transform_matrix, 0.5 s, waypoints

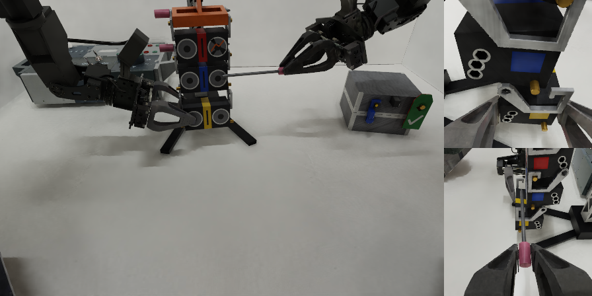R 348 -108 141, -17 89 -43, 98 17 -2, 11. L 331 74 63, 14 -92 -36, -99 -16 4, 54. Camera -108 0 315, 79 2 -61, 1 -100 -2
right matrix: -0.054 0.984 -0.168 0.348 0.429 0.175 0.886 -0.108 0.902 -0.024 -0.432 0.141; gripper: 0.011
left matrix: 0.091 -0.986 0.136 0.331 -0.354 -0.160 -0.921 0.074 0.931 0.036 -0.364 0.063; gripper: 0.054

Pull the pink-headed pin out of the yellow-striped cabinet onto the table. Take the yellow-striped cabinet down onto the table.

right matrix: -0.023 0.995 -0.099 0.321 0.427 0.100 0.899 -0.185 0.904 -0.021 -0.427 0.127; gripper: 0.004
left matrix: 0.082 -0.986 0.144 0.272 -0.355 -0.164 -0.921 0.083 0.931 0.024 -0.363 0.049; gripper: 0.013
